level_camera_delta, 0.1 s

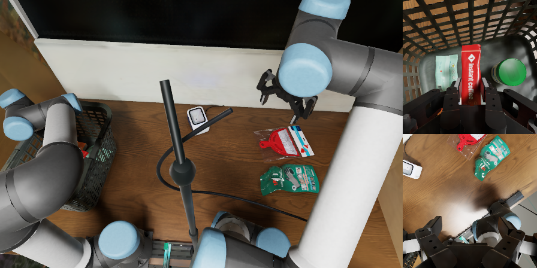R 210 505 412, 0 100 0, 72 0 -69, 85. L -533 884 514, 31 95 -11, -34 0 -94, 29. Camera 1081, 1 83 55, 100 -1 0

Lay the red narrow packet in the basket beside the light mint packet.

R500500500 L499606497500499500471
